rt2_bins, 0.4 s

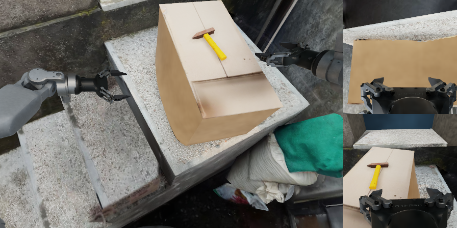R 645 -369 604, 78 37 -51, 43 -90 1, 101. L 646 87 397, 16 -96 -24, 99 17 1, 102. Camera 145 -2 1103, 47 -9 -88, -5 -100 7

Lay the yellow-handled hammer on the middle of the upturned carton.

0 122 117 129 128 128 128 1 128 128 128 128 128 128 1
